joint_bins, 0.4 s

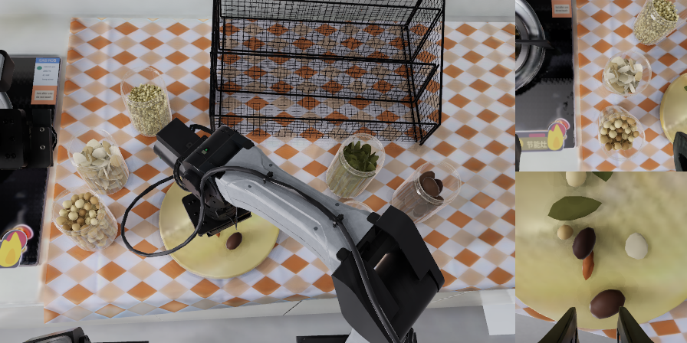R joints 46 103 79 -68 0 21, 225 2 89, -2 -2 -100, 43 -90 1, 28. L joints 12 77 97 -84 6 10, 275 270 298, 44 -2 -90, 0 -100 2, 98. Camera -2 6 878, 37 -8 -93, -3 -100 7

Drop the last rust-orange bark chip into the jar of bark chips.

128 129 124 133 128 127 74 128 128 128 128 128 128 255
